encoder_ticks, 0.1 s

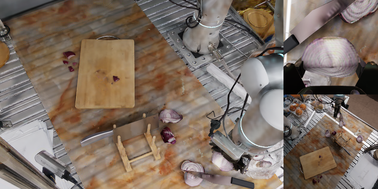R joints 74 -26 0 119 0 55 57, 249 491 61, 0 0 -100, 28 -96 0, 77. Camera 642 543 999, -25 -38 -89, -88 48 4
2890,1752,2050,3398,2051,2670,2698,77

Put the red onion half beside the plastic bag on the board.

2819,1842,2044,3438,2052,2626,2696,55
